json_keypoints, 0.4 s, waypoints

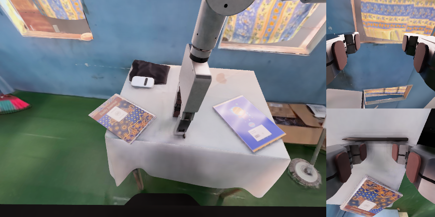R 404 -56 13, 0 11 -99, -100 1 0, 67. L 654 834 108, 95 -25 17, -17 4 98, 102. Base. Head 0 50. Camera 62 -1 503, 65 0 -76, 1 -100 0
{"right": {"points": [404.5, -69.0, 132.8, 447.7, -56.5, 13.3, 360.7, -55.5, 13.7]}, "left": {"points": [540.0, 864.7, 87.2, 644.0, 837.0, 168.1, 664.4, 831.5, 47.9]}, "base": [0.0, 0.0, 0.000], "head": [0.000, 0.868]}

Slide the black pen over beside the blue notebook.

{"right": {"points": [404.2, -90.1, 132.5, 447.9, -81.6, 13.0, 362.1, -72.6, 13.4]}, "left": {"points": [540.1, 864.7, 87.2, 644.1, 837.0, 168.1, 664.4, 831.4, 47.9]}}
